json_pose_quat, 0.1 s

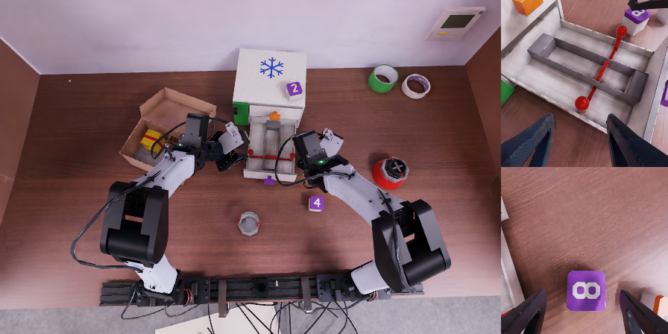R 365 -187 70, 50 -30 -81, -52 -86 0, 64. L 394 54 89, 29 -73 -62, -93 -36 -1, 45. Camera 29 34 894, 36 -1 -93, -2 -100 0
{"right": {"position": [0.365, -0.187, 0.070], "rotation": [0.080, 0.917, -0.256, 0.294], "gripper": 0.064}, "left": {"position": [0.394, 0.054, 0.089], "rotation": [0.245, 0.741, -0.510, 0.361], "gripper": 0.045}}

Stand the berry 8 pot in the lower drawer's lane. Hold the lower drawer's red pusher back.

{"right": {"position": [0.362, -0.188, 0.070], "rotation": [0.080, 0.918, -0.256, 0.292], "gripper": 0.065}}
